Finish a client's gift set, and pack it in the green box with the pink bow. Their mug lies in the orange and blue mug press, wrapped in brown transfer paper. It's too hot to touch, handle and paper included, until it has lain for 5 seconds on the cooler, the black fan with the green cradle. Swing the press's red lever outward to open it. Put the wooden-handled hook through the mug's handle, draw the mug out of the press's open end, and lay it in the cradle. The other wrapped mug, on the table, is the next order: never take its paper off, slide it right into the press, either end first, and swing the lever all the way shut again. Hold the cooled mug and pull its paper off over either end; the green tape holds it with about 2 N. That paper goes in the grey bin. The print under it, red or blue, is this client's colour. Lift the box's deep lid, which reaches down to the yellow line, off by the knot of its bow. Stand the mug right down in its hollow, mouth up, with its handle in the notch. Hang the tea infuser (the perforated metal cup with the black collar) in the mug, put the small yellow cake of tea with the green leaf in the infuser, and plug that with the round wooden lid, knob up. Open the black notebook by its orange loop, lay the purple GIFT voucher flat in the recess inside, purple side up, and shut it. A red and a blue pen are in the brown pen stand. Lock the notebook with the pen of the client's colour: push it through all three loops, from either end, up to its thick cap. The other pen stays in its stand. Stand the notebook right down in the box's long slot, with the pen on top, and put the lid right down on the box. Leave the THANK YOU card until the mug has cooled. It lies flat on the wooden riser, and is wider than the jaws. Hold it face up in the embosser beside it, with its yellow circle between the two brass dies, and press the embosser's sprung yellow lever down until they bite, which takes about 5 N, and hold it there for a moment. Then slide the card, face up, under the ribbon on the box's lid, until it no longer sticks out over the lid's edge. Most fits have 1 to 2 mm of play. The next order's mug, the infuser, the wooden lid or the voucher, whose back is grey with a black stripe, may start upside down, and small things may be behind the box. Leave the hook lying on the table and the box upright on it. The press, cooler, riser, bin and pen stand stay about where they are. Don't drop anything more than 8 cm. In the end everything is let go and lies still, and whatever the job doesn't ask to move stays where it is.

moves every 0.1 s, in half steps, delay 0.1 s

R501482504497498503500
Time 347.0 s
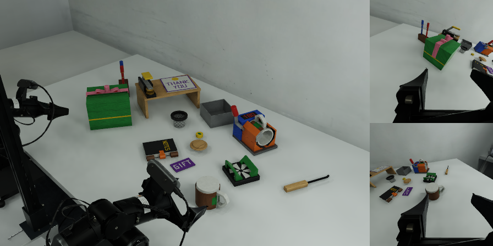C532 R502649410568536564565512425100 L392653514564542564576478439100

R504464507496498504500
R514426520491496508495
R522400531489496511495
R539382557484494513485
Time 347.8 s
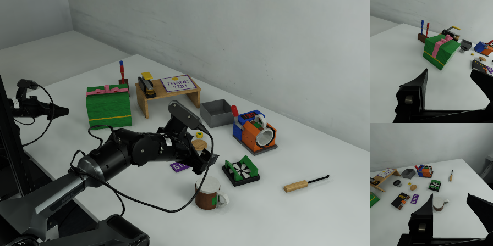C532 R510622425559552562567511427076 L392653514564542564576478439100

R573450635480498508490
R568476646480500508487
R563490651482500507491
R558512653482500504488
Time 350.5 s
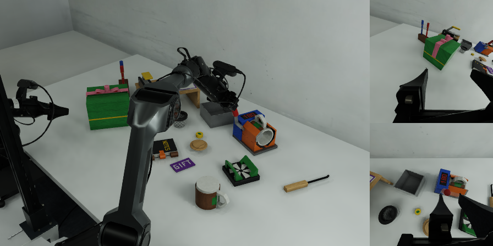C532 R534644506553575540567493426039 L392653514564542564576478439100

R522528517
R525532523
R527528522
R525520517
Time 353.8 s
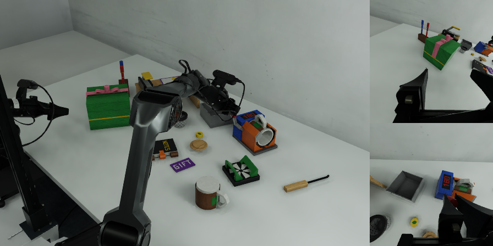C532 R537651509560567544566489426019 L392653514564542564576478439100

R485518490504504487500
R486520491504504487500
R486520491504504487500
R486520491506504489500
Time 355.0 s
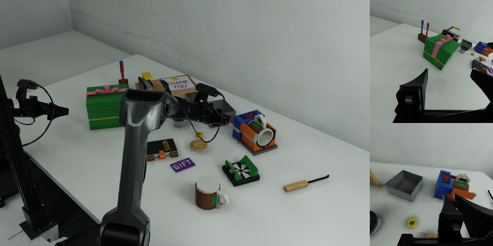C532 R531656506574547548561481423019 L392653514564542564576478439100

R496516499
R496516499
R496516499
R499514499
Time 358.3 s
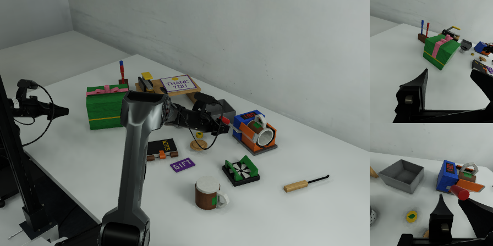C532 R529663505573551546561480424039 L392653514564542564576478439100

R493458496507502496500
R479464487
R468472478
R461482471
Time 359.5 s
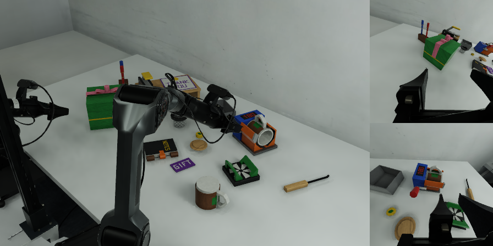C532 R538650481574560532552481417039 L392653514564542564576478439100

R590552392500514534500
R594560402505514531500
R599568418510514527505
R601572429512512521505
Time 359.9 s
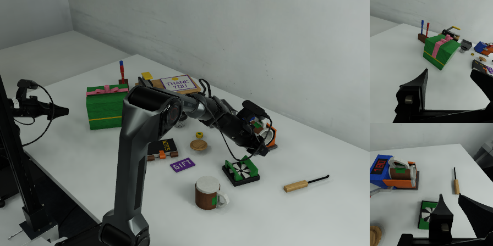C532 R555656461565572523544488411039 L392653514564542564576478439100

R593578449511510517500
R585574464513508513500
R565558484511504509500
R548544498510502504500
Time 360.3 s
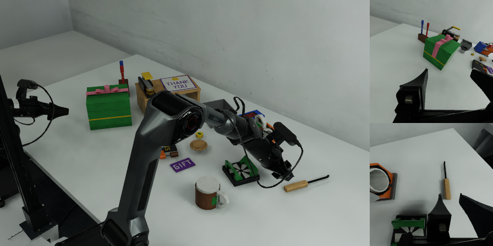C532 R571668450560577521537496407043 L392653514564542564576478439100

R527528505507498501500
R513516510506498500500
R506508509
R504506510
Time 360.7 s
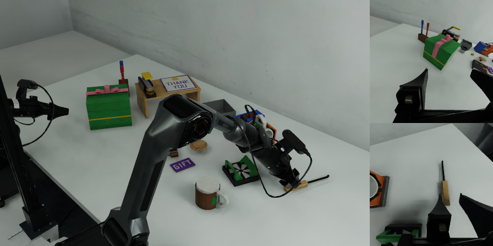C532 R575672449559577522536498407043 L392653514564542564576478439100

R503508509
R503508509
R501506507
R501504504
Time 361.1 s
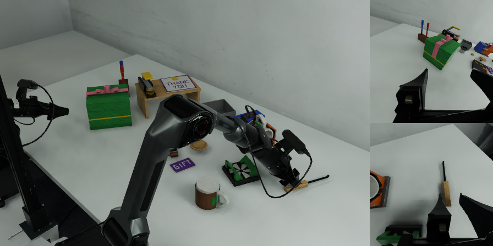C532 R575672450559577523537499407043 L392653514564542564576478439100

hold
hold
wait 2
R513506504
R525512509501502499500
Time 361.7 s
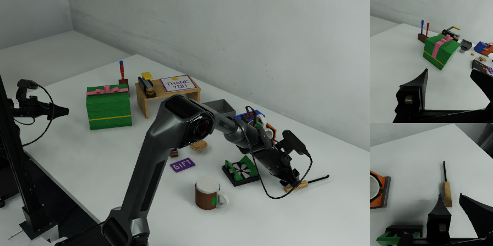C532 R575672450559577523537500407043 L392653514564542564576478439100

R531524512
R531532512
R525532509
R521526507
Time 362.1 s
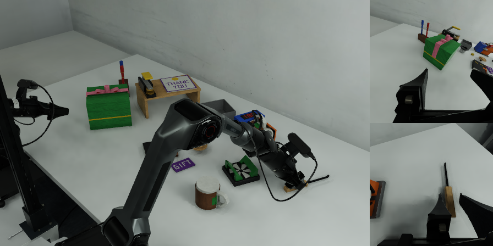C532 R580677452560577523536500407043 L392653514564542564576478439100

R513514504
R506504503
R501500501500500500460
R501498501500500500460
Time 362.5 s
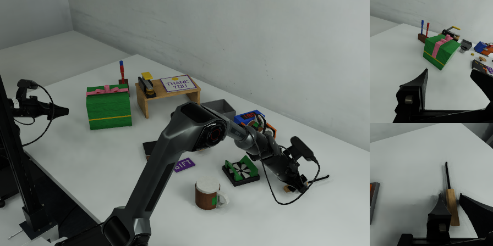C532 R582679453560577523536500407036 L392653514564542564576478439100

R500498500500500500471
R499500501500500500483
R499500501500500500483
R500500500500500500483
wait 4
R499482499
R499464499
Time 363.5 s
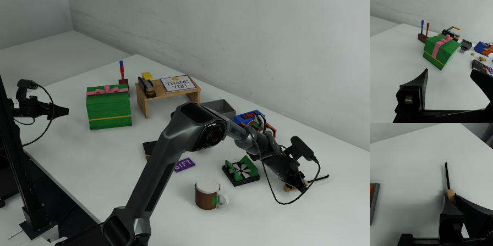C532 R582679453560577523536500407018 L392653514564542564576478439100

R497442503
R497420506
R483404528
R468398548499498501490
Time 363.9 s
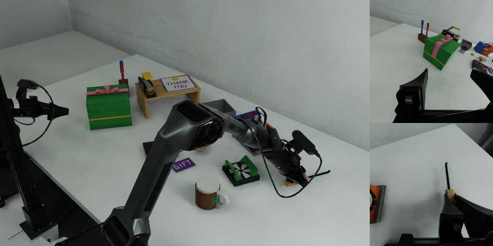C532 R582673453559577523535501406018 L392653514564542564576478439100

R438402574497496506490
R416406591497494508490
R393418594497492511490
R382430591496492513490
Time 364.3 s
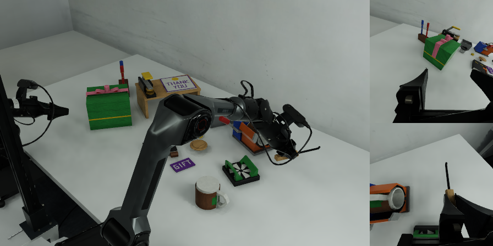C532 R573658465557579523537500407018 L392653514564542564576478439100

R372444581496492516490
R365454573496492516490
R361466563496494516490
R361474555496494516490
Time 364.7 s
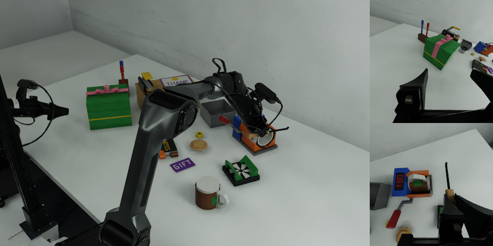C532 R553651480549584523543500410018 L392653514564542564576478439100

R381486541496494516490
R401494530496496513490
R436498520497496508490
R463500514
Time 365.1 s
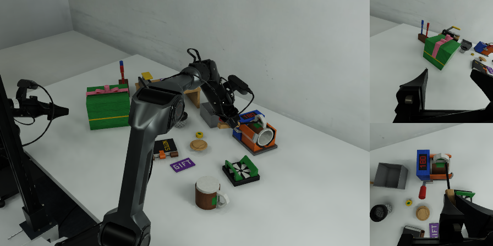C532 R534650488541588522547500412018 L392653514564542564576478439100

R482500507
R491500503
R494500500
R494498500
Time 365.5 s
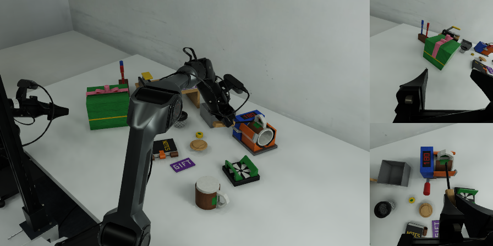C532 R531650489541589522547500412018 L392653514564542564576478439100

R494498500
R494498500
R494500500
hold
hold
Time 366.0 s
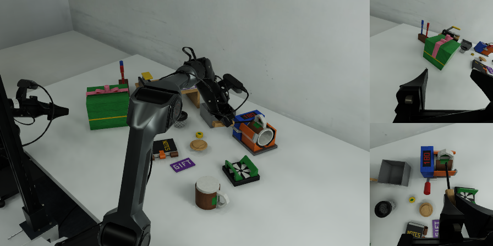C532 R531650489540589522547500412018 L392653514564542564576478439100

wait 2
R507504504
R515508510
R521510513
R522510514
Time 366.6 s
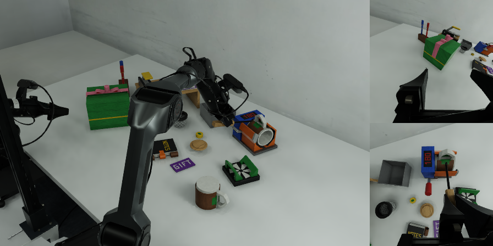C532 R531651491540589522547501412018 L392653514564542564576478439100

R527508510500500500490
R525504506
R524502505
R521500504
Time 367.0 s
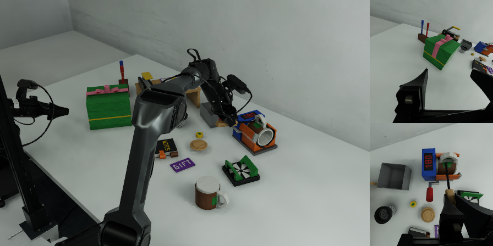C532 R534652493540589522546501411018 L392653514564542564576478439100

R521500504
R521502504
R521502504
R520500503
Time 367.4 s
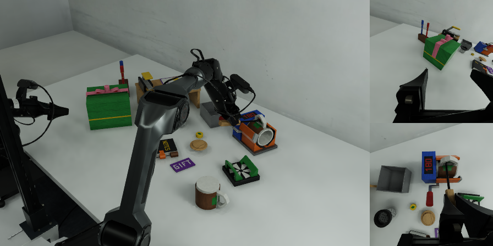C532 R537653494540589522546501411018 L392653514564542564576478439100

R517498503
R517496503
R517496503
R518496502
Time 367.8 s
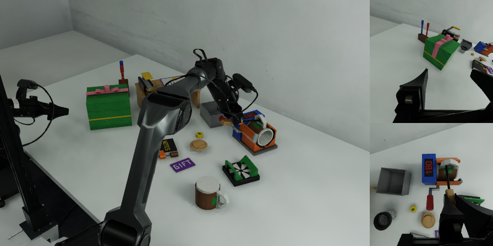C532 R538653496540589522546501411018 L392653514564542564576478439100

R517496500
R517494500
R514498500503500494490
R513500499504500490490
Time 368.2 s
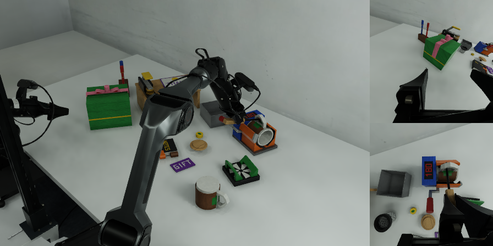C532 R540652496540589522546501411018 L392653514564542564576478439100

R511504500507500487490
R513500502507500485490
R516500502509500483490
R517498503509500483490
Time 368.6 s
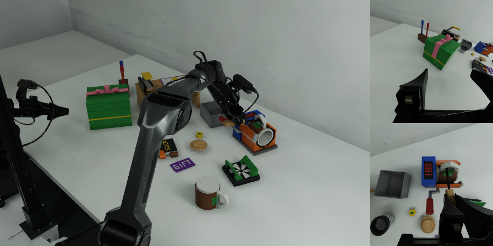C532 R540654496544587524546501411018 L392653514564542564576478439100

R517498503510498482490
R513496502509498483490
R511496503510498482490
R507494504510498482490
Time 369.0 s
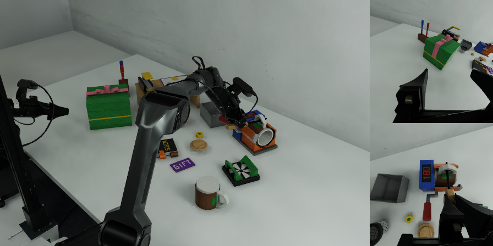C532 R542656496551582526545500411018 L392653514564542564576478439100

R506492506510498482490
R506490506512498483490
R511488497510498487490
R514486486506496492490
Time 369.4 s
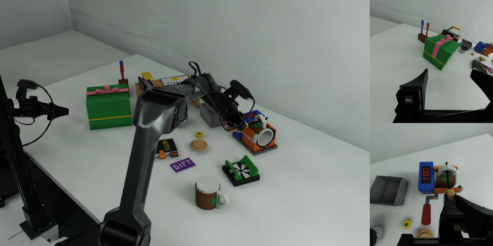C532 R543657496557577529545500411018 L392653514564542564576478439100

R519486476504496493490
R523486469503498494490
R527486465
R527488462
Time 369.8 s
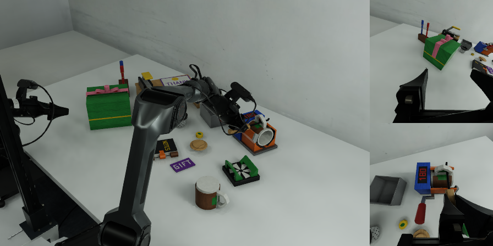C532 R544657493558576530546501411018 L392653514564542564576478439100

R527486459
R529486458
R530486459
R530484459501496496490
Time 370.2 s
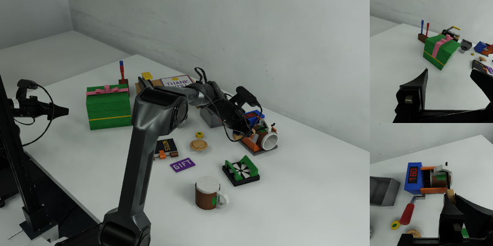C532 R548657486558576530545501410018 L392653514564542564576478439100

R530484459501496496490
R529484458501496496490
R522482459501496496490
R516480459
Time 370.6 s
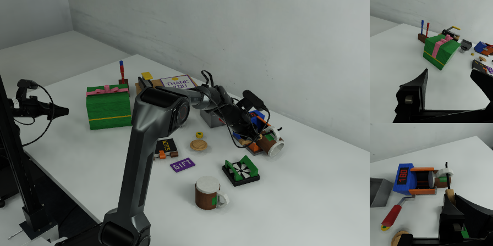C532 R552657479558576530545501411018 L392653514564542564576478439100

R495470469504498496490
R478460477504500496490
R452450482506502494490
R437448484504502496490
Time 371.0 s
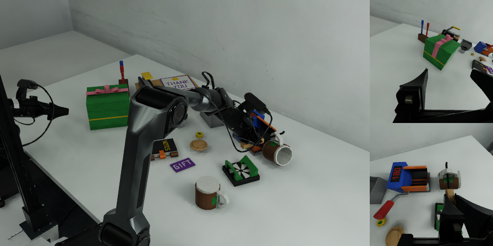C532 R551655473558576529544500410018 L392653514564542564576478439100

R421452476504504496490
R416456465501506496490
R419468454501510496490
R421476448501510496490
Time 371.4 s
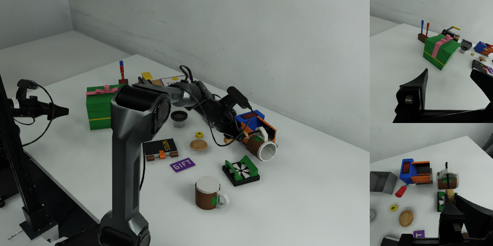C532 R537649470560575528541501409018 L392653514564542564576478439100

R437490450501510496490
R450498451501508496490
R469506463500504494490
R485510473
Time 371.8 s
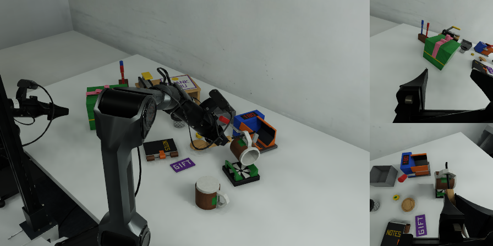C532 R525648463561575526537502407018 L392653514564542564576478439100

R496504484
R501496493
R503490497
R501488499
